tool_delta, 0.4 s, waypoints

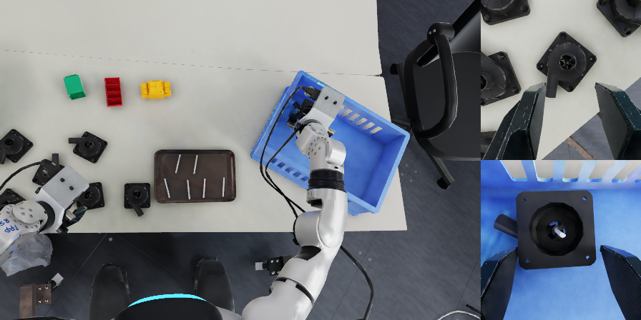R 312 818 275, 26 83 48, 89 -1 -46, 63. L -172 791 77, 28 91 31, 76 -1 -65, 39. Camera 860, 18 96 21, 98 -18 0

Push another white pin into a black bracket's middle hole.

R545493419512526481499 L500500500500500500502
